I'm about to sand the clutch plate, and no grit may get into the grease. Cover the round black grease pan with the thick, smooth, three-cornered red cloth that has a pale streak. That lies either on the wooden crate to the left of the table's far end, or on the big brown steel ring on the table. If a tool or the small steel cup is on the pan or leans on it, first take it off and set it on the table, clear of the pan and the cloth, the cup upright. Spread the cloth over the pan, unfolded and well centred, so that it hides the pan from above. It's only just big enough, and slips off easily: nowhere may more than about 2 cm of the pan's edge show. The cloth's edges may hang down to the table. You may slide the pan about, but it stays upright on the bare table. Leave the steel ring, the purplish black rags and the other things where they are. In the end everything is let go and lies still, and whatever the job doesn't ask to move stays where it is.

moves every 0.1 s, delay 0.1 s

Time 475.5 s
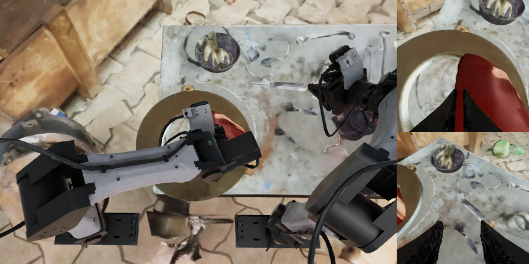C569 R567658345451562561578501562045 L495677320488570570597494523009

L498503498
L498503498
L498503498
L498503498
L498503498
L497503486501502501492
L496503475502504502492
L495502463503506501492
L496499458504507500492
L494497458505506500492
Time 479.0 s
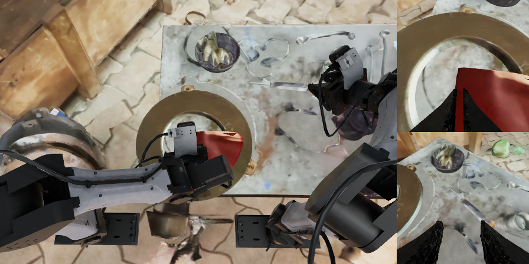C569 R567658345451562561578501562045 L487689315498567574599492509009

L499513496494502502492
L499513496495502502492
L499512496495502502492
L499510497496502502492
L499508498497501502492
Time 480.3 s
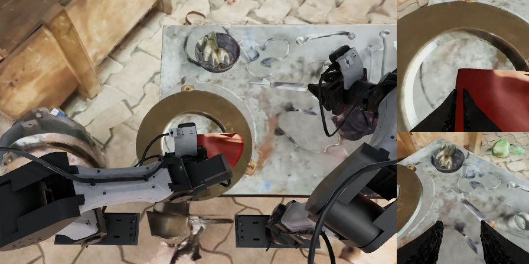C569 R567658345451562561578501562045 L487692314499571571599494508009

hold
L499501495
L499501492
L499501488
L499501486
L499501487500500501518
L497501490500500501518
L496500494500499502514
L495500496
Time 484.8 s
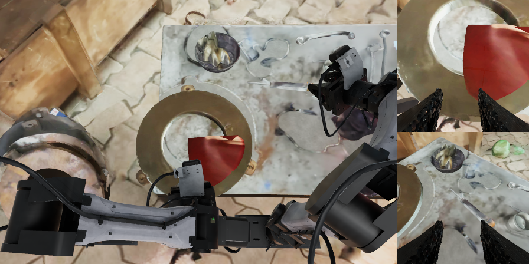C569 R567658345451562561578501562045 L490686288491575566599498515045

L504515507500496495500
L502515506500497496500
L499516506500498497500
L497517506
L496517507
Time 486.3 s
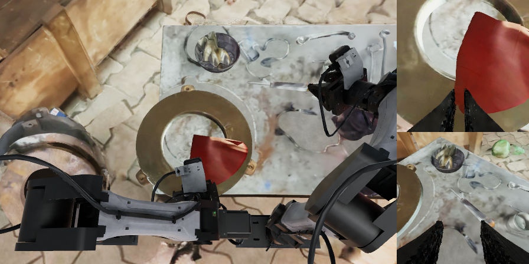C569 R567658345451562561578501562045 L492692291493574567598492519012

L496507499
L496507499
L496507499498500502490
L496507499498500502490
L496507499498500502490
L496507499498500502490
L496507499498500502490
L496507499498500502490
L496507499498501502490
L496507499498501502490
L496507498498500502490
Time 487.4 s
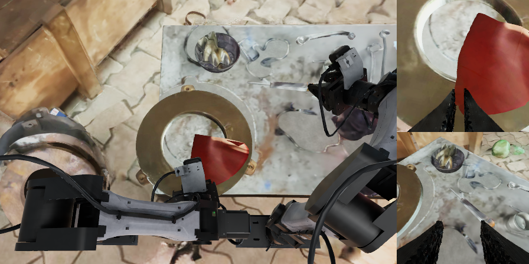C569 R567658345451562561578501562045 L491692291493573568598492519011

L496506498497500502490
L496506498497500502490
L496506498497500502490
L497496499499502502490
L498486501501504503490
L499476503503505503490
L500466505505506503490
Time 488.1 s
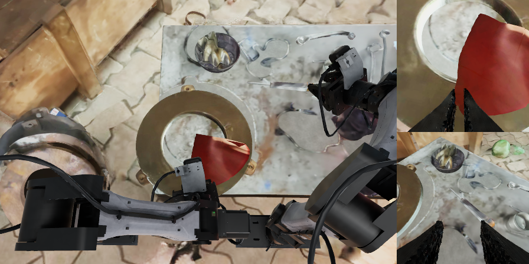C569 R567658345451562561578501562045 L491692291493573568598492518011

L502456506507507502490
L506447508509508500490
L507452508508506498490
L506461507508505497490
L504470506507503498490
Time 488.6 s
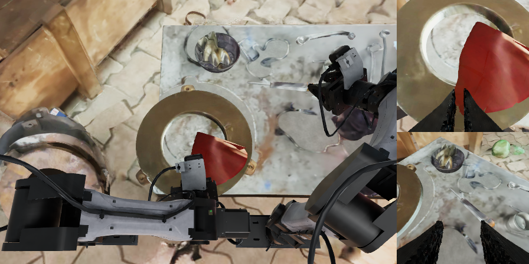C569 R567658345451562561578501562045 L491685292494572569599496512011

L505473505507502498491
L505473506507502497491
L505473506507502497491
L505475506506501496491
L504481505505501497491
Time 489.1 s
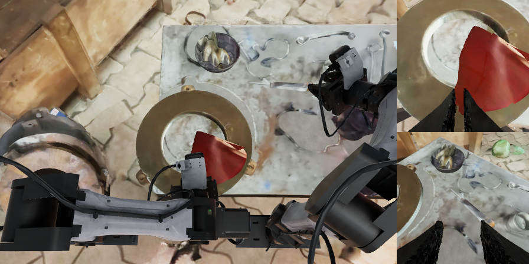C569 R567658345451562561578501562045 L491682293495571571599496510011

L502490503504501498491
L501497501
hold
L501501498
L500502498
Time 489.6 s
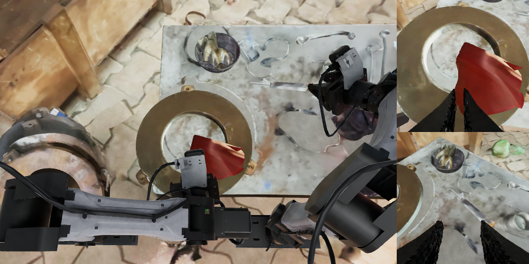C569 R567658345451562561578501562045 L492678294497567574599494510011

L500502498
L500502499
L500502499
L500502499
L500502499
L500502499
hold
L503491503501502500491
L505480507502504500491
L508470511504506500491
L511462514506507499491
L513458517507508500491
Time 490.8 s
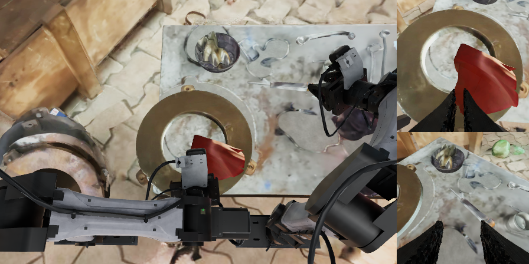C569 R567658345451562561578501562045 L494672295503566575600493503010

L511457520508508500491
L510457522508507501491
L511457523509507500491
L513455526509510501491
L514453528510512502491
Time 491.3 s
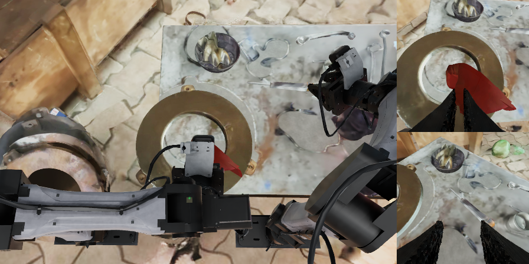C569 R567658345451562561578501562045 L496660300509563577599497490010

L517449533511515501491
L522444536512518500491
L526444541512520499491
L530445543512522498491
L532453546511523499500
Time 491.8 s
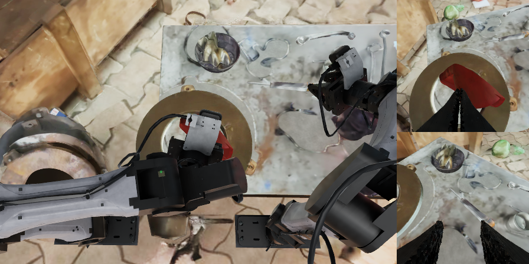C569 R567658345451562561578501562045 L497645313518556581596510472000

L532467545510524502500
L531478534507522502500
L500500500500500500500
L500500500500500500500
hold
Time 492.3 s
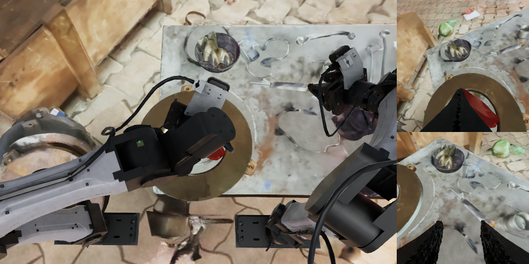C569 R567658345451562561578501562045 L498640323524553582590520461000

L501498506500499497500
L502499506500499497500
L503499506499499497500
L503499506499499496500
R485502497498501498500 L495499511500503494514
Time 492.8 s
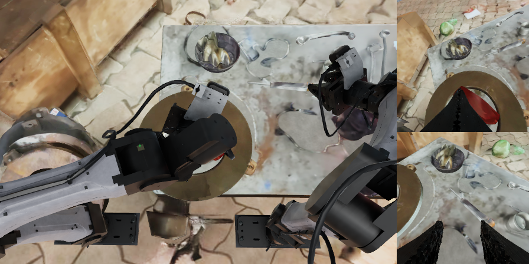C569 R567658345451562561578501562045 L497640322522553582590522462000

R471503493495502496500 L489500514501508492508
R472503492495502495500 L492499510501509492505
R470499493496502493508 L497497509501513491505
R472501495495504492508 L501496511502516490508
R464505492493505491500 L495500515501518490500
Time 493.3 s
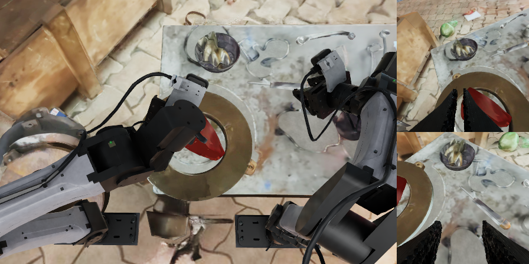C569 R557659341452568555578504562051 L489641327526552581589519459012

R472504495495505492500 L501497510502517490500
R476502495496507492505 L505493509503519489509
R475504496495507492505 L505493509504521488509
R467505494494507491500 L498495513504522488505
R475503497497506492500 L503492509504520489500
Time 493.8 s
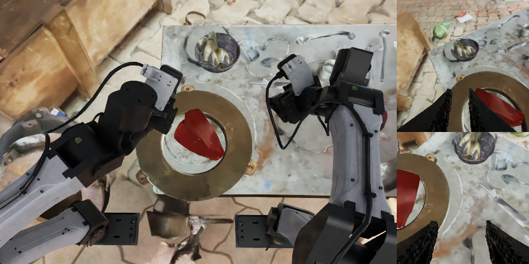C569 R539662336457578545577506563057 L477644334538551577586512450023

R478503497497508492505 L507489507505523488510
R477505497496509492505 L506489507506524488509
R468506496496508491500 L498490510507524487505
R476504498498508492500 L504489506507522489500
R479506498498510492500 L506487505508524488510
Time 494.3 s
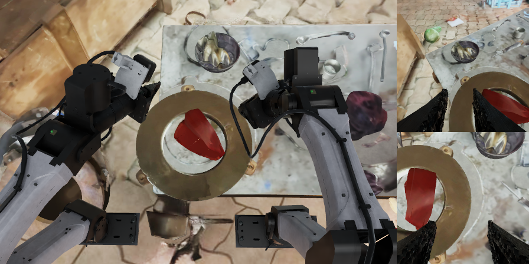C569 R526665332464585538578506563061 L470644339550547573580505441032

R478509498497510492500 L505488507508525488509
R471512496495509491500 L497493512507525488505
R478511499496508492500 L501495508506522490500
R480512501495509492500 L502492506507524490509
R479510503496509492500 L501487505508524490509
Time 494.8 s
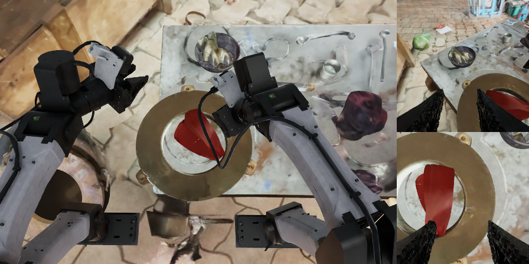C569 R513671327474592529580505559061 L464645343566540563569499428046

R475510502497508492500 L496486509508522490505
R477510500497507493500 L498482509509521491500
R488505502499507495500 L503480504510518492500
R491502504500507495500 L504483502509516492506
R492501505501506496500 L503486501506515493506
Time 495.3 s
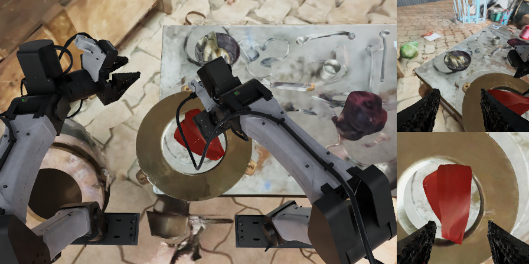C569 R505676325480596521582505557061 L459644347576534556560497420052

R490502504501504495500 L501488503506513493500
R491502503501504496500 L501488503505512493500
R493501504501503496500 L502491500503511493500
R493500504502503496500 L502491501503511494500
R493500504502503496500 L502491501502510494500
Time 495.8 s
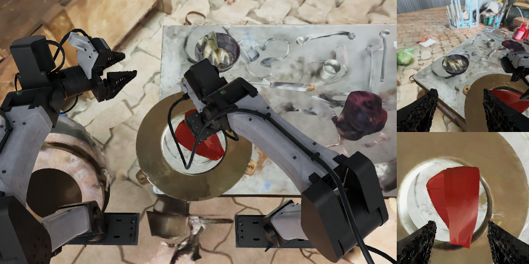C569 R500678324483597519584504555061 L458643349581529551554499416056

R493501503501503496500 L501492501502510494500
R496500504501503497500 L502493500501509494500
R498499505502502497500 L503494499501508494500
R500498505503502497500 L505494498500508494500
R500497505503501497500 L505494498500507494500
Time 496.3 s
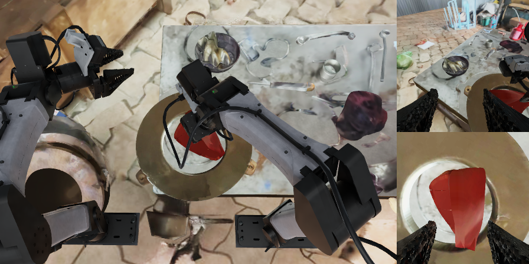C569 R498679324484597517584504554061 L457643349582528549551500414056

R500497505503501497500 L505494498500507494500
R500497505503501497500 L504494498500506494500
R500498504503501498500 L504494498500506495500
R501499502 L503495498501504496500
R501500502 L503495498501503497500
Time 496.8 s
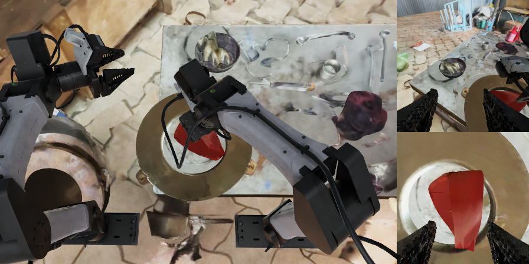C569 R498678324486597519585501553061 L458642349585525546548498412056

L502498498
hold
hold
hold
hold
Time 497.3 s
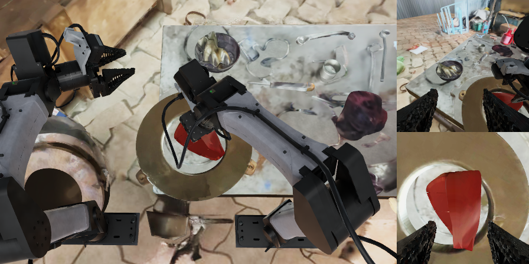C569 R499678325487597520585501553061 L458641349587523544546497411056

hold
hold
hold
L499502500
L499502500
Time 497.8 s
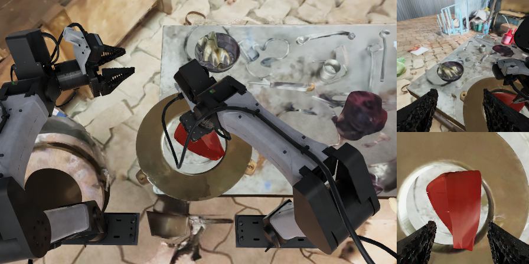C569 R499678325487597520585501553061 L458640349587523544546499411056

L499503500
R500510502 L500502500
R499519505 L500502500
R499519505 L500502500
R499522506 L500502500
R498519508 L500502500
R498516508 L500502500
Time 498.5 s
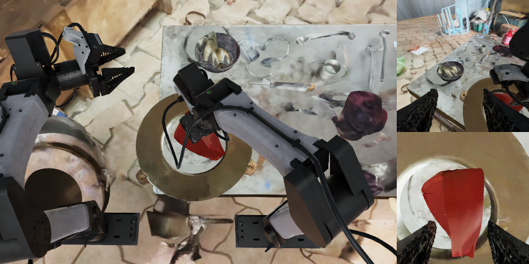C569 R498684325488598518585500553061 L458640349587523545546498411056

R497516507 L500502500
R498514506 L500502500
R498514506 L500502500
R499511505 L500502500
R499511505 L500502500
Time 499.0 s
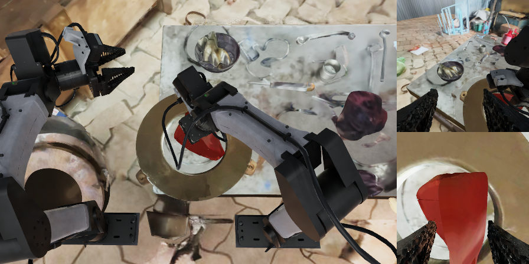C569 R498688326488598519585500553061 L458640349586523545546498411056

R499512505
R499514504
R500514504
R500510503
R500507503
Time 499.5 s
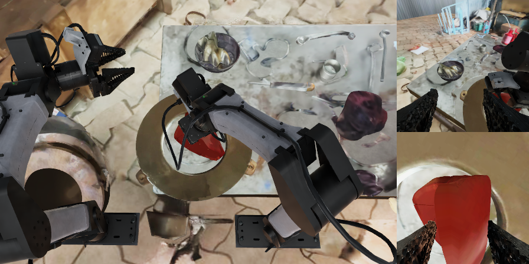C569 R497690327488597519585500553061 L458641349586523545547498412056

R501506503501500501495
R501506502501500501495
R501506502501500501494
R501505502500500501494
R501503501500500500494
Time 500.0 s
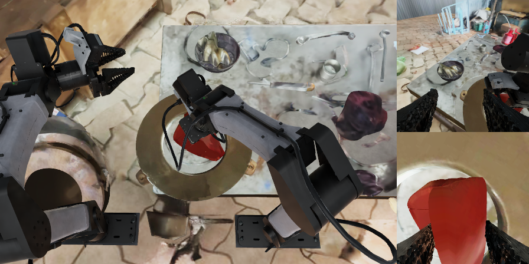C569 R497691327487597520585500553054 L458641349586523545547498412056

R501502501500499500494
R501502501500499500494
R500501500500499500494
R500501500500500500494
R499501499500500500494
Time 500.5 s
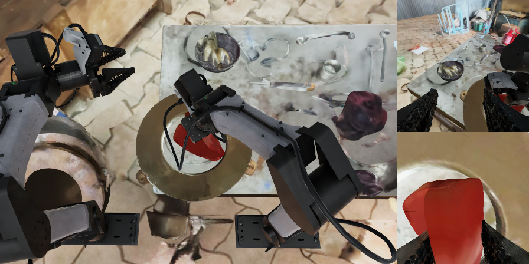C569 R498692328488597520585500553044 L458641349586523545547498412056

R499500499500500500494
R499500499500500500494
R499499499500500500494
R499498500500500501494
R500498500500500501494
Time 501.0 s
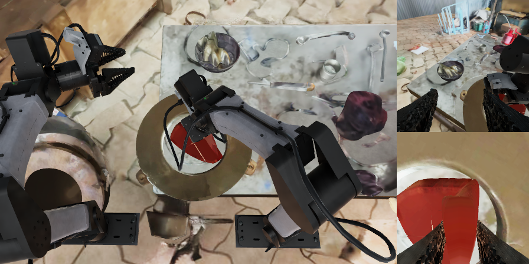C569 R498692328488597520585500553034 L458641349586523545547498412056

R499498500500500500494
R499498500500500501494
R499498500500500500494
R500498500500500500494
R499498500500500501494
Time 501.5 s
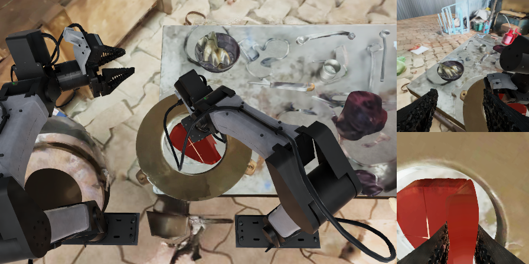C569 R498693328488597520585500553025 L458641349586523545547498412056

R500498500500500501494
R499498500500500500494
R499498500500500500494
R499498500500500500494
R500498500500500500494
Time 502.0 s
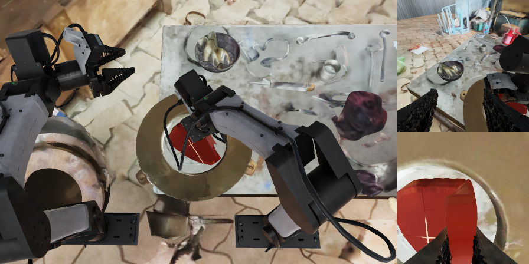C569 R498693328488597520585500553018 L458641349586523545547498412056

R500498500500500500495
R500498500500500500495
R500498500500500500507
hold
hold
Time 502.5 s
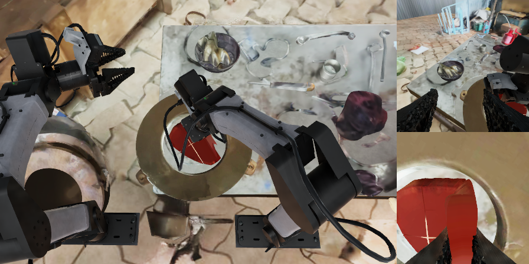C569 R498693328488597520585500553018 L458641349586523545547498412056

hold
R499498501
R499498501
R499498501
R499498501
R499498501
R499499501
hold
R500490501
R500481501
R500473501
R500469500
